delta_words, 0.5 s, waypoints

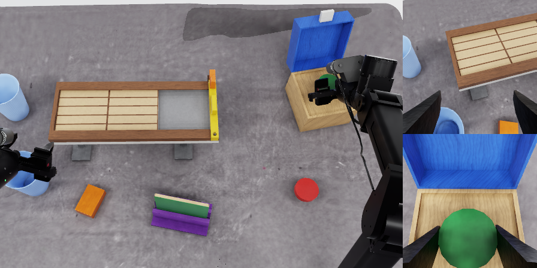R 346 819 536, -14 71 69, 98 -1 21, 55. L -293 697 310, 19 63 75, 97 0 -24, 69. Camera 928, 3 90 43, 100 -4 0

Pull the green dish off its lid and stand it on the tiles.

R left 84 up 59 near 21 ccw 7 close 13 L right 81 down 43 away 86 tipaway 12 cw 36 tipright 7 close 5
